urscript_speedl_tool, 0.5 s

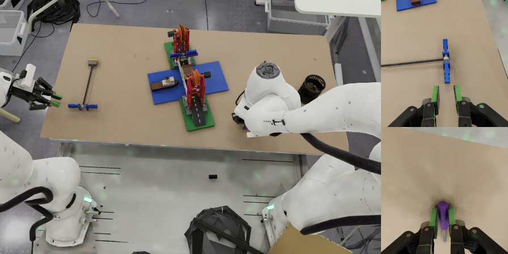R 240 1035 529, 0 100 0, -99 0 -17, 15. L -492 992 597, 76 65 -1, -1 0 -100, 23. Camera 1051, 2 90 44, 100 -2 0

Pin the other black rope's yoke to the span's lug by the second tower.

speedl(in_tool([0.000, -0.002, -0.053, 0.00, 0.00, 0.01]), a=5) # right
rq_move(255) # right
speedl(in_tool([0.000, 0.000, 0.000, 0.00, 0.00, 0.00]), a=5) # left
rq_move(185) # left
